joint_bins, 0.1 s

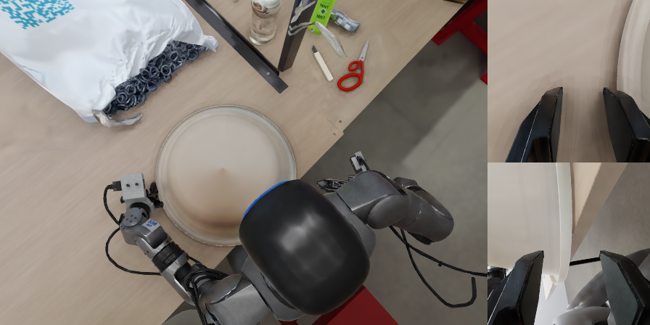R joints 34 -29 3 21 70 29 70, 40 -163 22, 72 65 -25, -19 -16 -97, 38. L joints -25 25 6 8 16 44 -48, 321 180 11, 53 -35 -77, -53 -85 2, 29. Camera 101 42 923, 12 -10 -99, -63 -77 0

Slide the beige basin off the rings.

128 128 128 128 128 128 128 123 133 123 125 117 131 135 131 94
